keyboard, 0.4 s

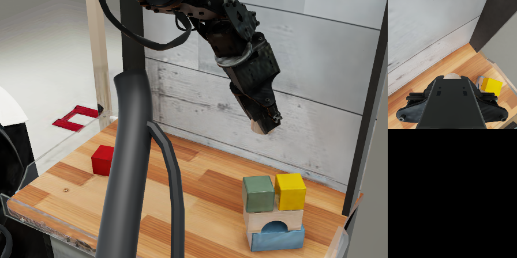R 79 308 507, 40 89 21, 41 3 -91, 28. Camera 436, 0 54 84, 100 0 0

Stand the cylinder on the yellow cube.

> d17 r7 s42 e13 x11
